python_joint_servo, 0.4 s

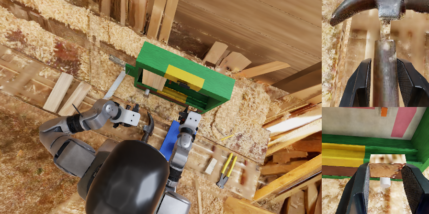R joints -8 1 5 -21 -5 40 3, 344 -112 104, 93 10 -36, 14 -99 8, 33. L joints -9 47 -22 -43 11 55 -65, 183 79 72, 14 -54 -83, -98 -19 -4, 26. Camera 71 32 857, 28 -3 -96, 46 -87 16
right.servo_j([-0.147, 0.021, 0.083, -0.361, -0.095, 0.689, 0.049])
right.gripper.move(0.033)
left.servo_j([-0.157, 0.821, -0.380, -0.751, 0.188, 0.955, -1.127])
left.gripper.move(0.026)

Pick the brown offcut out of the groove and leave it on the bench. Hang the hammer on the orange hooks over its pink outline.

right.servo_j([-0.333, -0.156, -0.098, -0.326, -0.014, 1.102, 0.216])
right.gripper.move(0.000)
left.servo_j([-0.104, 0.786, -0.465, -0.885, 0.326, 0.932, -0.953])
left.gripper.move(0.000)
